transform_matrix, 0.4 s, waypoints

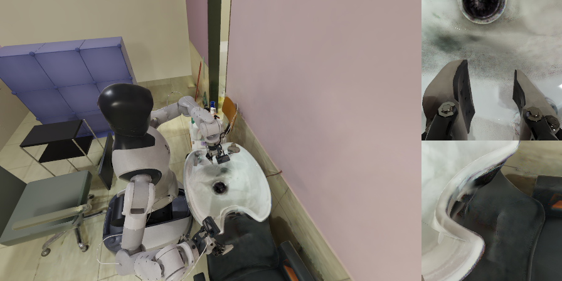R 353 -446 449, 89 37 -29, 38 -92 0, 126. L 395 -45 401, 7 -22 -97, -97 -24 -1, 33. Camera 259 -670 1249, 12 69 -72, 98 -18 -1
right matrix: 0.266 0.380 0.886 0.353 0.107 -0.925 0.365 -0.446 0.958 -0.002 -0.287 0.449; gripper: 0.126
left matrix: 0.229 -0.971 0.066 0.395 -0.947 -0.238 -0.217 -0.045 0.227 -0.013 -0.974 0.401; gripper: 0.033

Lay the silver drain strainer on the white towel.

left matrix: -0.004 -1.000 0.003 0.414 -0.997 0.004 -0.071 -0.073 0.071 -0.004 -0.997 0.232; gripper: 0.032
